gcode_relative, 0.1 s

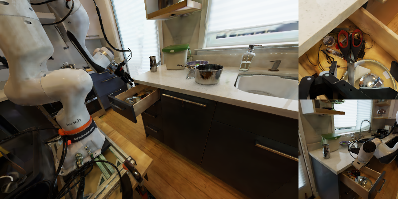R 471 156 23, 43 -45 -78, -71 -70 1, 84. Camera -19 -499 315, 61 61 -51, 65 -75 -13

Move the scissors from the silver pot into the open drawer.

G91 G1 X1.6 Y1.0 Z0.8 A0.2 B-0.1 C0.1 S83.8
